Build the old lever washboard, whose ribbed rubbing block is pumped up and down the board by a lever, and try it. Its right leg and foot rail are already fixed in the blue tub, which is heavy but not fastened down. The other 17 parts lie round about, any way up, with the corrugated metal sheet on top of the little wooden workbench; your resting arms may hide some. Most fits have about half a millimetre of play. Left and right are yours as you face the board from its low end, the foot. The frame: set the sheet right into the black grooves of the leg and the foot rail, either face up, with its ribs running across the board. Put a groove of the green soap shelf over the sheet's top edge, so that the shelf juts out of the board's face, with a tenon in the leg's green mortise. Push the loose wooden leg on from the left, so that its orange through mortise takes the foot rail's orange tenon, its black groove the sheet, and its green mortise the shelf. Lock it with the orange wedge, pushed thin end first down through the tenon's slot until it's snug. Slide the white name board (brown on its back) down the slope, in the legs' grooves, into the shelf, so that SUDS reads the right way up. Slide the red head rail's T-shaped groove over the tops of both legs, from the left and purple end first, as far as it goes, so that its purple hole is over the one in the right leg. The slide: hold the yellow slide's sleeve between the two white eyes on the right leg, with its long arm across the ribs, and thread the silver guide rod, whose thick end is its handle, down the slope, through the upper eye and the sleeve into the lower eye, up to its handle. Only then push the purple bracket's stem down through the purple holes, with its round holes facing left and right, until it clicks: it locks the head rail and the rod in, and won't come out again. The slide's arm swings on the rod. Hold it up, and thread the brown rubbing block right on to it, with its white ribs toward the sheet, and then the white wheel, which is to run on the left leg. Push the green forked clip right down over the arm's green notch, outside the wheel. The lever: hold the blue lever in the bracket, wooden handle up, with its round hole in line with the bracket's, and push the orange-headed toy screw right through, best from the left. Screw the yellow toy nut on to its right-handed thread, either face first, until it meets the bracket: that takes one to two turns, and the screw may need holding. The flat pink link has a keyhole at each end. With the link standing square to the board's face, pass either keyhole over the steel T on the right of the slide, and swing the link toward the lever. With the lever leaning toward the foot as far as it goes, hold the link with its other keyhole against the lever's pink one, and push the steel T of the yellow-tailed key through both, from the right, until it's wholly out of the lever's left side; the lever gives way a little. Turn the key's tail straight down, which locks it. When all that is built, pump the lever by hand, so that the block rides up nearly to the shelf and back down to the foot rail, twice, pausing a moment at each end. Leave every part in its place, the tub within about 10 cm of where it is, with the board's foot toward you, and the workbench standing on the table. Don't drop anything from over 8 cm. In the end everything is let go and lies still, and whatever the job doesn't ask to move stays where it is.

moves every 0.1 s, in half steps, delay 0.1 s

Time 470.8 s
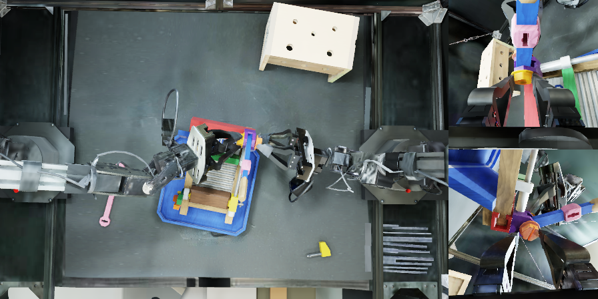C587 R520674264402501519489414450029 L512674265581543540488579440023

R490506502383500523490 L506500499
R490506502380500523490 L506500499
R490506502380500523490 L506500499
R490506500379500522490 L506500499
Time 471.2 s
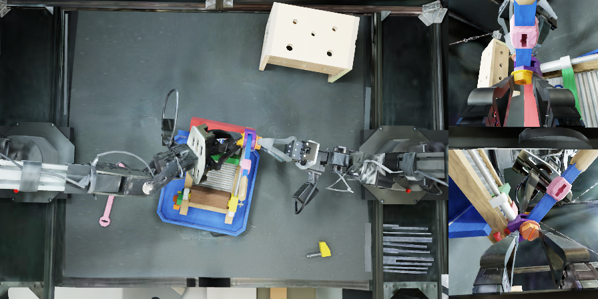C587 R520674263402500518504403524029 L512674265581543540488579440023

R490506500377500524490 L506500499
R490506500379500522490 L506502499
R490506500379500522490 L507502501
R490506500379500522490 L507502501
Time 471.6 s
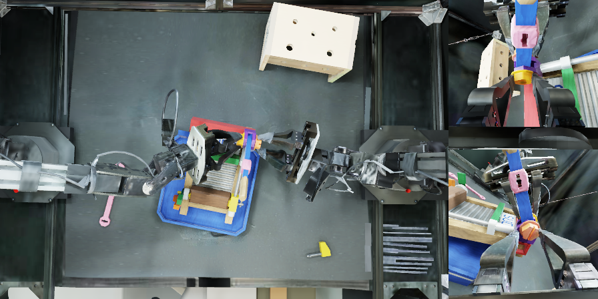C587 R520675263402498518516450585024 L512674265580543541488579440023

R490506500379500522477 L506502499
R491506498377500521477 L506502499
R490506500377500521477 L506502499
R490506497380500521490 L506502499
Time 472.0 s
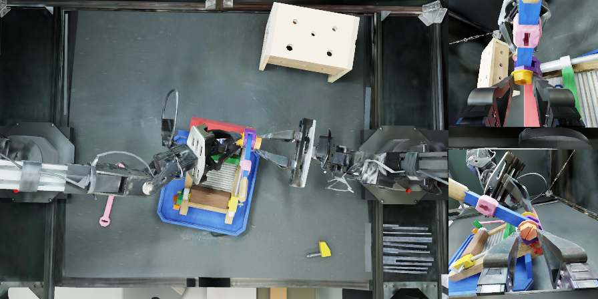C587 R519675262402498519518529594024 L512674265580543541488579440022

R490504497380500521490 L506502499
R490502497380498521490 L506502499
R488502498380498523490 L506500499
R488502498380498523490 L506500499
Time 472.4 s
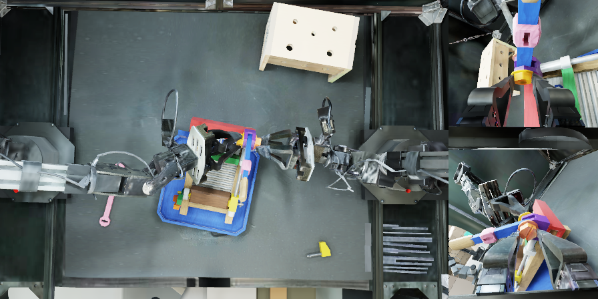C587 R519674262402499521508589544024 L512674265580543541488579440022

R490502500381498522490 L506500499
R488500498381498522490 L506502499
R500500500500500500490 L506502499
R500500500500500500490 L506500499
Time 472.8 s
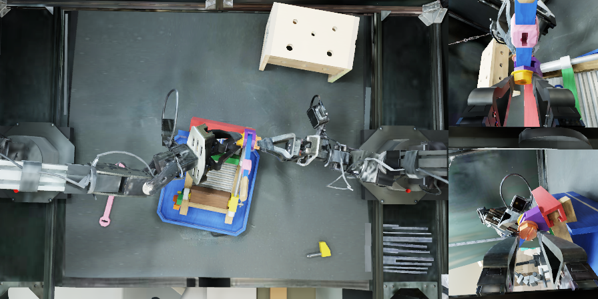C587 R519674262402499521497599488024 L512674265581543540488579440022

R500500500 L506500499
R500498500487500503490 L506500499
L506500499
L506500499
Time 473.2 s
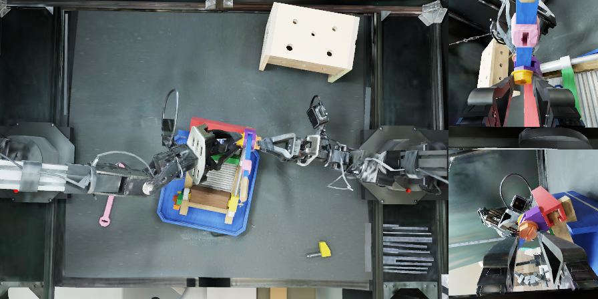C587 R519674262402499521496599486024 L512674265581543540488579440022

R500500500503500500520 L506500499
R500500500503500500520 L506500499
R500498500500500500517 L506500499
L506502499
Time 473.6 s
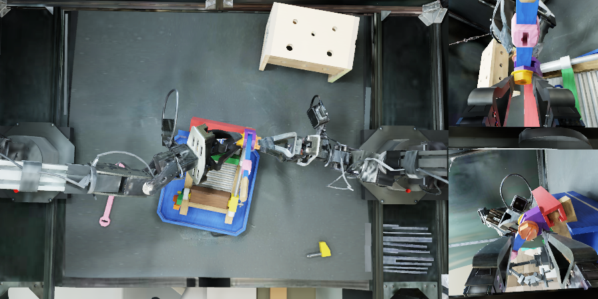C587 R519674262402499521496599486042 L512674265581543540488579440022

L506500499
L506502499
L506500499
L506500499
L506500499
L506500499
L506500499
L506500499
L506500499
L506500499
L506500499
L500500500
L494498498
L494500498500500500514
L497500497500500500510
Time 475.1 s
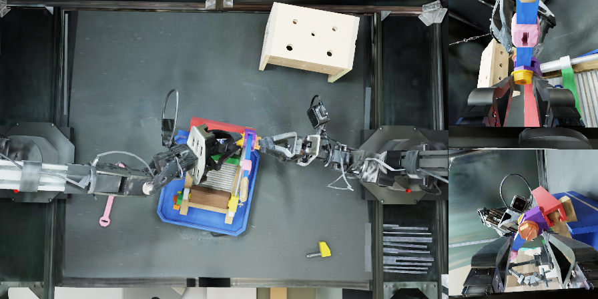C587 R519674262402499521496599486042 L512674265581543540488579440023

L495500496500500500508
L495502496
L495502496
L495502496
L497502497
L497500497
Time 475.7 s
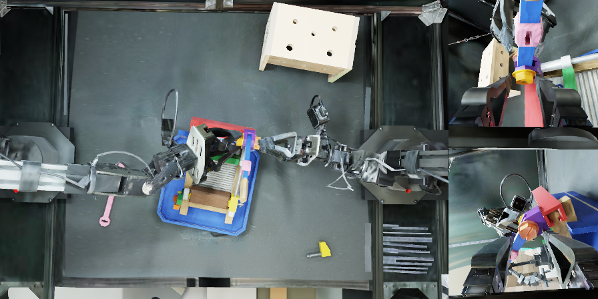C587 R519674262402499521496599486042 L511674265580543541488579440032

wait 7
R526496493502500501500 L479486485500504500500
R553492486 L456472469498506499500
R551492485503498503500 L460470467498506499500
R537470484507498511484 L465472458498512496500
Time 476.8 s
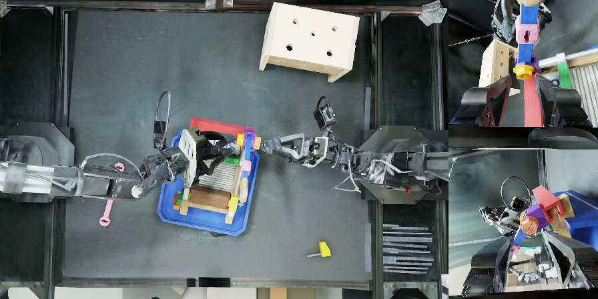C587 R525673260402498521496599487042 L506670261582543538487579440032

R525448485509500518484 L466470449498520496500
R517450483507498516491 L474474453498520496500
R504444483510500519500 L479480449498522496500
R496434486514500521500 L482484446497526497500
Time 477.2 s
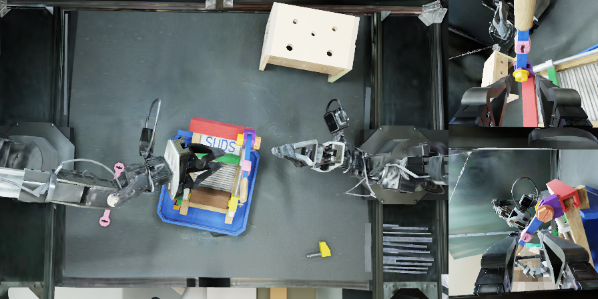C587 R528664258403488521486599492027 L501664253587541528483579441032

R490420481517500524500 L483482439495530496500
R487440487510500519500 L489488457497520497500
R485440483512502517500 L485492455498520499500
R485430483516504518500 L480492445498526499500
